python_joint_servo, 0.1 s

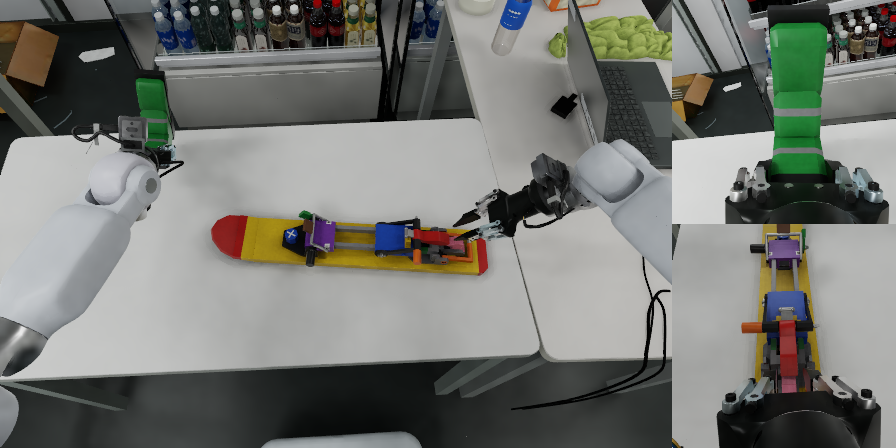R joints 23 38 -73 66 43 -6 -66, 565 -217 98, 4 61 -79, 100 -9 -2, 30. L joints -6 -43 44 -66 -85 38 -31, 775 409 120, 72 19 -67, 6 -98 -20, 54. Camera 168 37 896, 47 -1 -88, -3 -100 0
right.servo_j([0.401, 0.656, -1.273, 1.147, 0.757, -0.105, -1.160])
right.gripper.move(0.030)
left.servo_j([-0.101, -0.758, 0.773, -1.155, -1.485, 0.671, -0.536])
left.gripper.move(0.054)

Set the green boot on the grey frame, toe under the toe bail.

right.gripper.move(0.029)
left.servo_j([-0.246, -0.727, 0.949, -1.181, -1.433, 0.730, -0.394])
left.gripper.move(0.039)
